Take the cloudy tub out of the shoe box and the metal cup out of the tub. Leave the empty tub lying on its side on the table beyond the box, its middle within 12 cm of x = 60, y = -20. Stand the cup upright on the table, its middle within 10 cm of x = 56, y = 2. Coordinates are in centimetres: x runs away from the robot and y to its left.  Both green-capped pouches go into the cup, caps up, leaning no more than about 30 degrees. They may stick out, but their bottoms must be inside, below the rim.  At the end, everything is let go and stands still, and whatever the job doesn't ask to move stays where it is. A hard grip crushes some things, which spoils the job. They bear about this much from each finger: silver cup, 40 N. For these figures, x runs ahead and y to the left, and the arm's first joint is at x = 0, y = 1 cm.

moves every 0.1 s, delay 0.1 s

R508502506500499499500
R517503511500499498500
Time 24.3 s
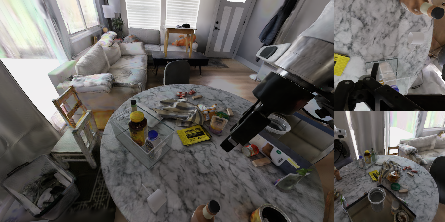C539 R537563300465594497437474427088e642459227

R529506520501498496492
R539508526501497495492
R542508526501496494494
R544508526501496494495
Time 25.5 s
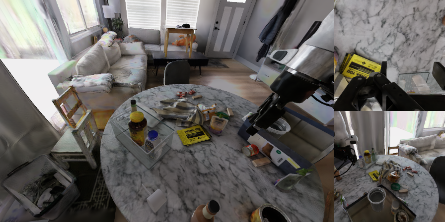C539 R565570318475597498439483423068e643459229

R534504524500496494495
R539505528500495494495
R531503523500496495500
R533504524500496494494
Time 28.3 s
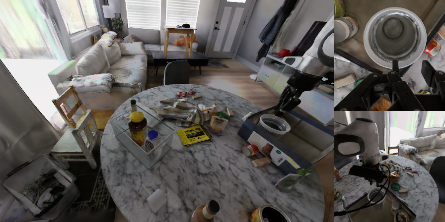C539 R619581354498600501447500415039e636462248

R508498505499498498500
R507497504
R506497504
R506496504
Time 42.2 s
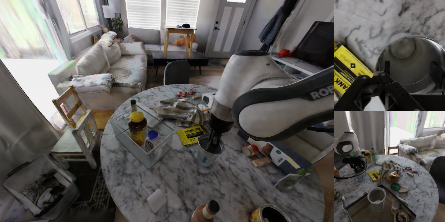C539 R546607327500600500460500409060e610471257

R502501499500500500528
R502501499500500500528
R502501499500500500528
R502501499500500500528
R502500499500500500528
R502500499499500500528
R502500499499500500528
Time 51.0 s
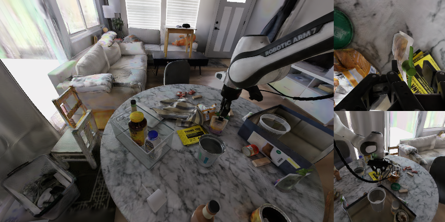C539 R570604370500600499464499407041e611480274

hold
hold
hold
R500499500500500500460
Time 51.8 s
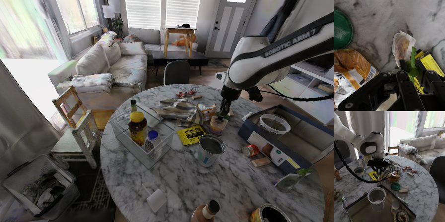C539 R570604370500600500463500407019e611480274

R500499500500500500482
R500499500500500500482
R500499500500500500482
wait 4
R500488500
R500478500
R498462496500497500490
R497448492500495499490
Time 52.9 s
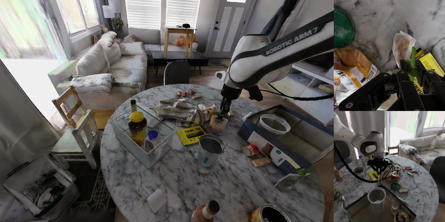C539 R570602370499600501463500407018e612479273

R493441481499488498490
R489439473499481498490
R486446466499476498490
R485454462499474497490
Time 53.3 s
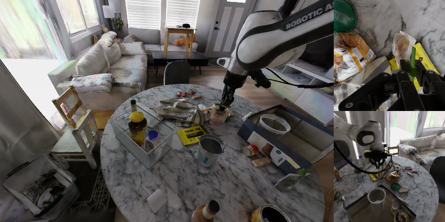C539 R565586367498600501473501404018e615474267

R486462457499473497490
R485466454499472497490
R485473453499476497490
R485477453499480497490
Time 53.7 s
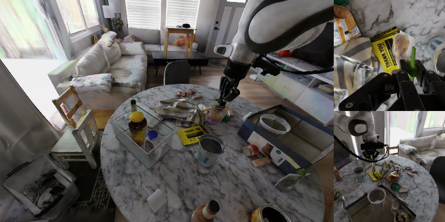C539 R557574357497600501497501400018e618469259

R486482454499483497490
R488488457499488497490
R491492462499492497490
R494496468500495497490
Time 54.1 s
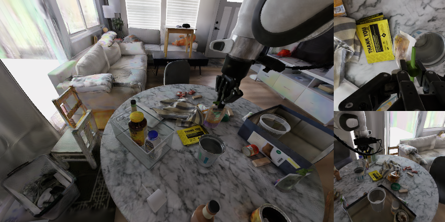C539 R550569345497600500511501401018e620466253

R497497474500497496490
R499498479500498497490
R500497483500499497490
R502497485
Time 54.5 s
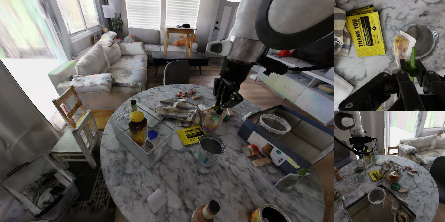C539 R546569337497600500514500401018e620465250

R502497487
R502497488
R502497488
R501497488
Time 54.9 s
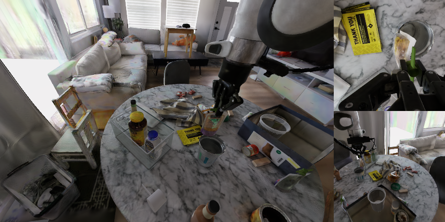C539 R544569334498600499514500401018e621464249

R502497490
R504497493
R505498495
R506498497
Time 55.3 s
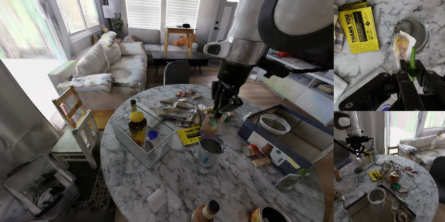C539 R543569332498600499514500401018e621464248

R506498497
R505497497
R504498497
R504498498
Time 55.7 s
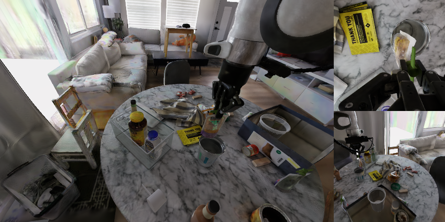C539 R544569332499600500515500401018e621464248

R503499500
R502500501
hold
hold
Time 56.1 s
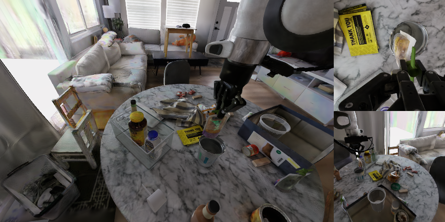C539 R545568331500600500514500401018e622463247

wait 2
R499511500
R500522500
R500536500
R498546502
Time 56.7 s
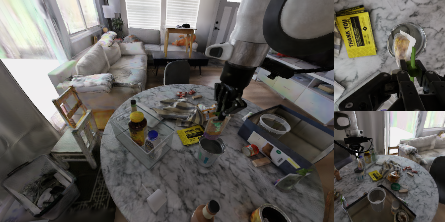C539 R546570330501600499514499401018e621464248

R496539504
R496542505
R495542506
R495534506
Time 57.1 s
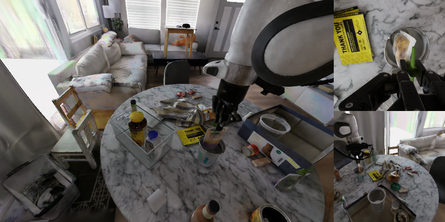C539 R547582329502600498514498401018e619465250

R495533505
R495531506
R495529506
R495527505
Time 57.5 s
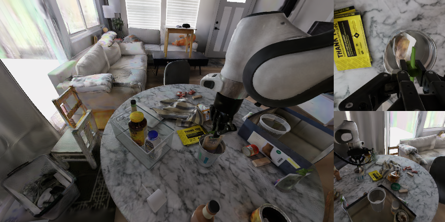C539 R547591329502600499514498401018e616467253

R495520505
R495517505
R494514506
R494514506
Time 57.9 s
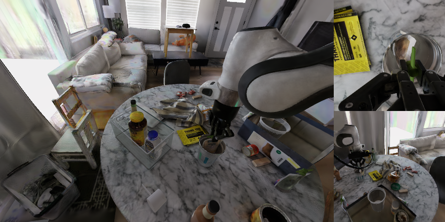C539 R547596329502600499514498401018e614468255

R495515505
R495515505
R495516505
R495514505
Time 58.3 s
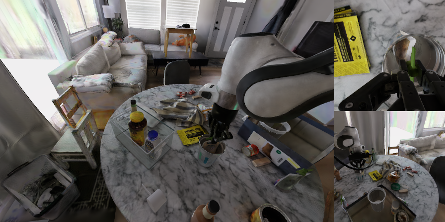C539 R547599329502600499514498401018e613469256

R495511505
R495508505
R495506505
R494505505
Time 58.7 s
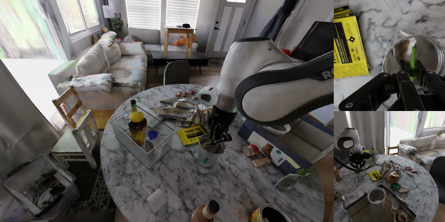C539 R547601329502600499514499401018e613470257

R496505504
R497504502
R498502501
hold
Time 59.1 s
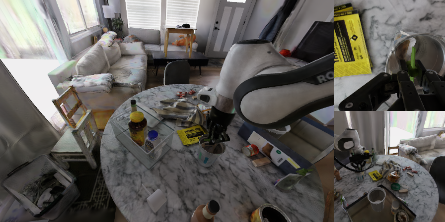C539 R546602330501600500514500401018e612470257

hold
hold
hold
hold
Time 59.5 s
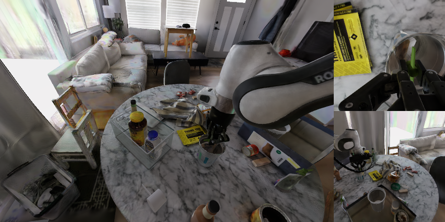C539 R546602330500600500515500401018e612470257

hold
R500499501500500500514
R500499501500500500509
R500499501500500500509
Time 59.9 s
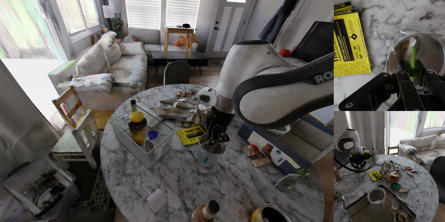C539 R546602330500600500515500401022e612470257

hold
hold
hold
hold
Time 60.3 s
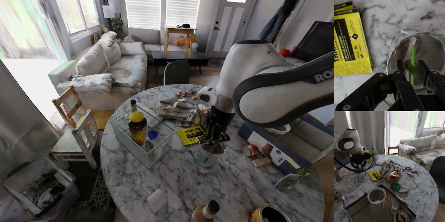C539 R546602331500600500515500401027e612470257

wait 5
R500489499
R500479499
R507461496
R515446492
R529453486
R541465481
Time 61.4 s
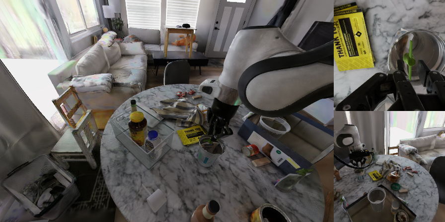C539 R546593331499600500515500401027e616468254

R550481476
R542493478
R542499477
R543501477
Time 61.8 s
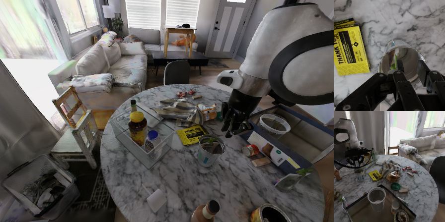C539 R557586327499600500514500401027e624463247

R548501476
R538500482
R539499482503500500506
R541499482503500500506
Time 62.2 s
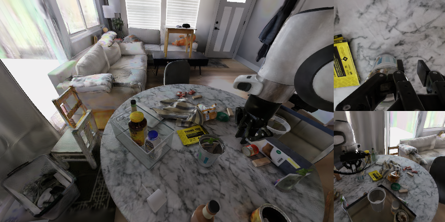C539 R568587321500600497514497401028e630461241

R546500480503500500505
R538499485503500500500
R539499484503500501500
R541499483503500501500
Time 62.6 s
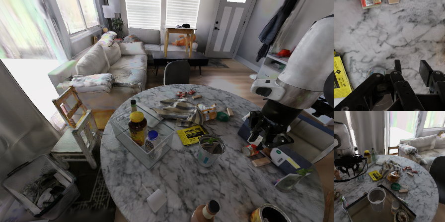C539 R578588317500600497513497401033e636459235

R546500481503499500500
R537499485504499500500
R538499484504499500500
R539499482504500501500
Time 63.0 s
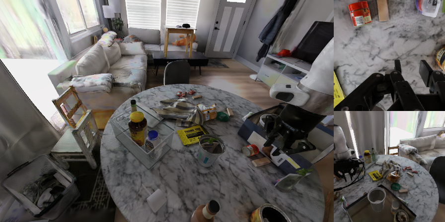C539 R589588312500600497513497401033e642459229

R545500481503500501500
R536499485503500501500
R534498485503499501505
R531498486503499501505
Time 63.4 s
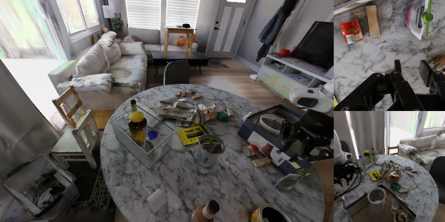C539 R600589308500600497512497401034e648459222

R531499486503499500500
R529499487503500500500
R525499489
R521498490
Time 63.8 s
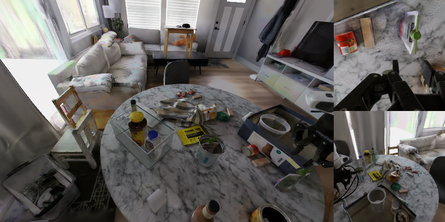C539 R608589304500600498512498401039e652460216

R518498492
R516499493
R515499493
R515499493
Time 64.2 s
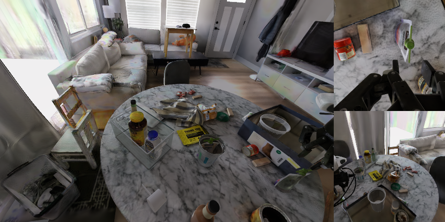C539 R611589303499600499512499401039e654461211

R515499493
R513498494
R510498495
R508498496
